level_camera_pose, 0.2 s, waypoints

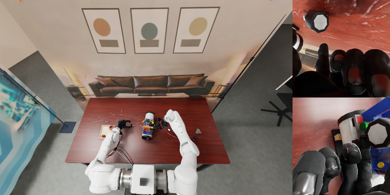R 60 1110 521, -84 2 -54, 0 -100 -5, 33, tips -56 -131 168, -27 -170 162, -30 -151 102, -14 -149 95, -2 -130 70. L -207 1230 618, 78 61 14, -18 0 98, 46, tips -36 130 203, -17 175 195, -1 133 118, 2 131 100, 14 126 83. Camera 1282, -1 77 63, 100 2 0
R515778380416502446500400495033t500500500i500500500m500500500r500500500l500500500 L448807405578561514482500598046t500500500i500500500m500500500r500500500l500500500

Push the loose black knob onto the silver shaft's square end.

R515778380416502446500400496025i500499500 L447808405579560514482500598048t501501500i501499500
